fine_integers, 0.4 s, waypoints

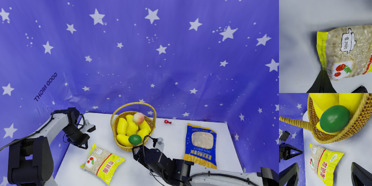R 207 -7 158, 64 53 -56, -17 -61 -77, 73. L 283 280 79, -15 -27 -95, -46 -83 31, 0. Camera -71 3 842, 70 -3 -71, -4 -100 0
20724,-690,15761,-21814,5665,-7034,7262,28283,28045,7925,27485,-7105,-1218,0

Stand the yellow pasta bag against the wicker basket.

17984,3343,12642,-20283,6789,-6751,7214,28554,28485,7114,27285,-7481,-1369,0
